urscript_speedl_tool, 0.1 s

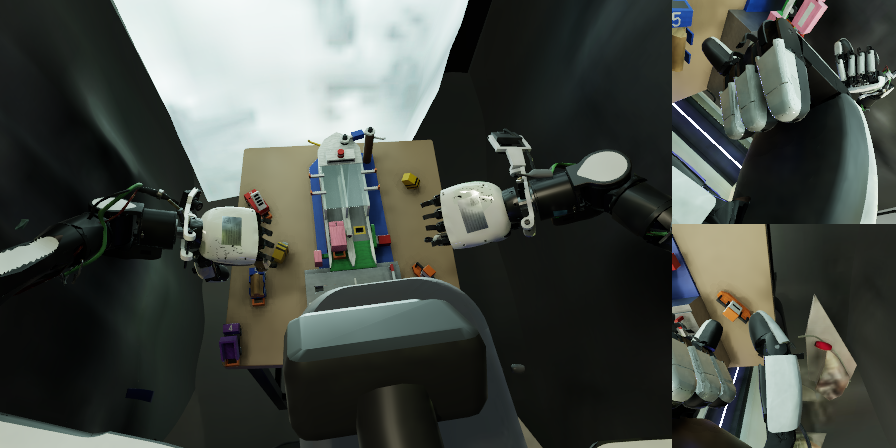R 212 639 353, 1 97 -25, 100 1 9, 27, tips 43 100 66, 46 47 72, 22 75 5, 35 74 -9, 46 75 -28. L -159 708 320, 14 86 -49, 99 -8 15, 49, tips 38 -111 74, 39 -36 77, 22 -73 14, 35 -74 -2, 50 -73 -16. Camera 765, 1 86 51, 100 -1 0

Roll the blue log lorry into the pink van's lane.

speedl(in_tool([0.000, 0.000, 0.000, 0.00, 0.00, 0.00]), a=5) # right
rq_move(170) # right
set_thumb([0.000, 0.000, 0.000]) # right
set_index([0.000, 0.000, 0.000]) # right
set_middle([0.000, 0.000, 0.000]) # right
set_ring([0.000, 0.000, 0.000]) # right
set_little([0.000, 0.000, 0.000]) # right
speedl(in_tool([-0.026, 0.053, 0.058, 0.00, 0.00, 0.00]), a=5) # left
rq_move(128) # left
set_thumb([0.000, 0.000, 0.000]) # left
set_index([0.000, 0.000, 0.000]) # left
set_middle([0.000, 0.000, 0.000]) # left
set_ring([0.000, 0.000, 0.000]) # left
set_little([0.000, 0.000, 0.000]) # left
